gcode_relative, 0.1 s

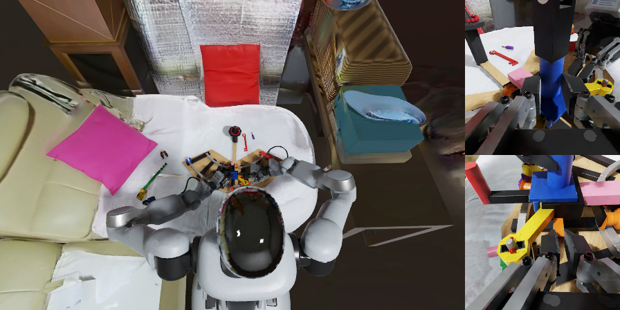R 476 -23 86, 4 86 -51, 100 -7 -5, 11. L 479 30 140, 62 -73 -28, -75 -66 3, 24. Camera -80 34 1396, 47 -1 -88, -2 -100 -1

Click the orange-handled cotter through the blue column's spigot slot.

T1 G91 G1 X-0.3 Y-1.0 Z0.2 A-0.1 B-0.3 C-0.1 S23.4
T2 G91 G1 X-0.1 Y0.9 Z-0.9 A-0.2 B-0.1 C-0.1 S0.0
